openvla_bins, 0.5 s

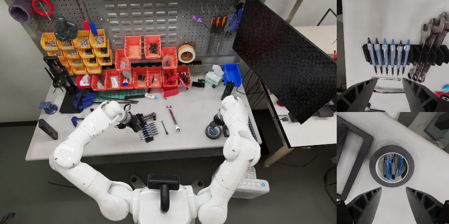R 302 80 1261, -9 40 91, -84 46 -29, 39. L -177 87 1243, 41 32 85, -41 -77 49, 40. Camera 1216, 0 -53 -85

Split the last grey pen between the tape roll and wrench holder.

done
